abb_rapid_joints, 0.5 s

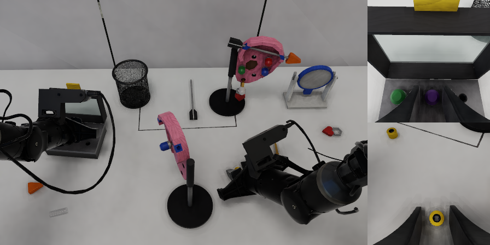R joints 30 117 -34 2 -32 0, 349 -115 11, 63 33 -70, 47 -89 0, 31. L joints -4 113 -49 0 -15 1, 452 263 46, 70 -7 -71, -10 -99 -1, 26. Camera 2 0 623, 62 0 -78, -1 -100 -1
T_ROB_R: MoveAbsJ [30.2,116.8,-34.2,1.5,-32.5,-0.2], vmax, fine, tool0;
T_ROB_R: g_MoveTo 31.1;
T_ROB_L: MoveAbsJ [-3.9,113.0,-49.2,0.1,-15.1,0.9], vmax, fine, tool0;
T_ROB_L: g_MoveTo 25.7;

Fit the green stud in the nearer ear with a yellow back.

T_ROB_R: g_MoveTo 30.5;
T_ROB_L: MoveAbsJ [-1.4,107.3,-50.8,8.4,-7.7,-6.8], vmax, fine, tool0;
T_ROB_L: g_MoveTo 25.4;
